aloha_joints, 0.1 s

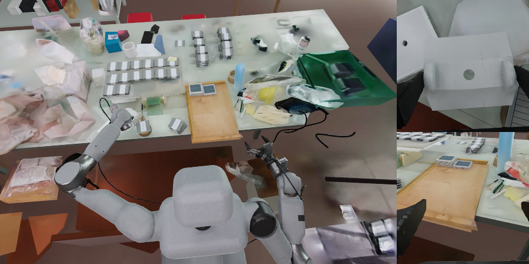R joints -100 62 72 134 41 -31 -26, 421 -317 183, 92 29 -25, 30 -95 1, 100. L joints -29 -34 68 -82 -141 25 -61, 649 424 78, 44 24 -87, 48 -88 0, 90. Camera -122 16 1236, 50 -3 -86, -8 -100 -1
[-0.513, -0.592, 1.186, -1.432, -2.453, 0.438, -1.071, 0.89, -1.740, 1.078, 1.260, 2.333, 0.714, -0.532, -0.461, 1.00]

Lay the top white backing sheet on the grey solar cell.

[-0.517, -0.595, 1.188, -1.492, -2.428, 0.471, -1.040, 0.87, -1.740, 1.078, 1.260, 2.333, 0.714, -0.532, -0.461, 1.00]
